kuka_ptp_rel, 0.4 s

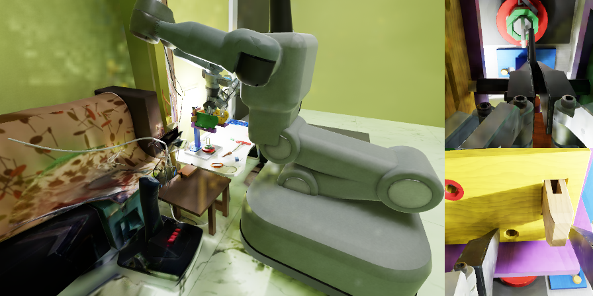R joints -121 -26 50 108 65 22 -37, 364 -128 190, 8 86 -51, 100 -8 2, 51. L joints -45 -80 82 -110 -3 5 69, 339 -60 178, 14 1 -99, 6 100 2, 6. Camera -223 800 567, 44 -77 -46, -87 -49 -1

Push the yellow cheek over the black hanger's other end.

R: PTP_REL {A1 0.04, A2 -0.02, A3 -0.05, A4 0.19, A5 -0.02, A6 -0.05, A7 0.28}
R: GRIP(50.3)
L: PTP_REL {A1 0.00, A2 0.00, A3 -0.01, A4 -0.01, A5 -0.06, A6 0.00, A7 -0.02}
L: GRIP(0.0)
